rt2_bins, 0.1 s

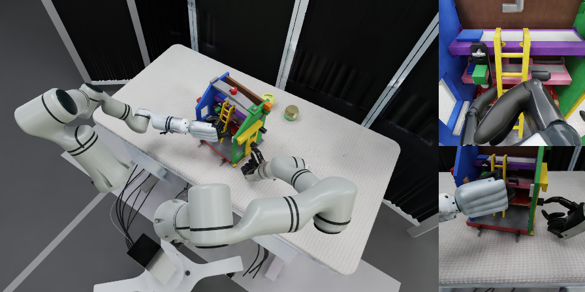R 406 -117 74, 82 57 0, 0 0 -100, 30, tips -17 96 111, -33 122 134, -29 87 77, -41 86 60, -60 81 54. L 422 24 138, 90 -16 -40, -17 -98 0, 37, tips 18 92 115, 42 121 139, 36 84 80, 48 85 63, 64 81 53. Camera -136 -338 976, 46 31 -83, 57 -82 0

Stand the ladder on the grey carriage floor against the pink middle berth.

0 128 128 128 128 128 128 168 128 128 128 128 128 128 128 128 128 128 128 128 128 128 128 128 128 126 128 128 128 255 128 128 128 128 128 128 128 128 128 128 128 128 128 128 128
